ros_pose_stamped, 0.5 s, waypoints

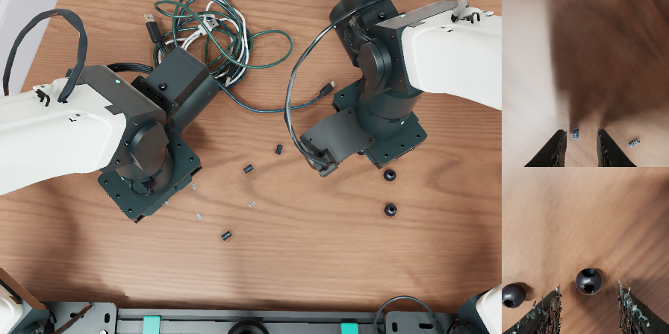R 250 -147 27, 0 0 -100, 84 55 0, 36. L 178 117 25, 0 -1 -100, 69 -72 1, 21. Camera -8 -9 685, 32 2 -95, 3 -100 -1
right_pose: {position: {x: 0.2503, y: -0.1473, z: 0.0267}, orientation: {x: -0.475, y: -0.880, z: -0.001, w: 0.001}}
right_gripper: {position: 0.0358}
left_pose: {position: {x: 0.1775, y: 0.1170, z: 0.0249}, orientation: {x: 0.929, y: 0.371, z: -0.001, w: 0.004}}
left_gripper: {position: 0.0213}

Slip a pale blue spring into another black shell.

right_pose: {position: {x: 0.2500, y: -0.1472, z: 0.0123}, orientation: {x: -0.487, y: -0.874, z: 0.005, w: 0.003}}
right_gripper: {position: 0.0351}
left_pose: {position: {x: 0.1745, y: 0.1189, z: 0.0123}, orientation: {x: 0.932, y: 0.361, z: -0.004, w: -0.005}}
left_gripper: {position: 0.0203}
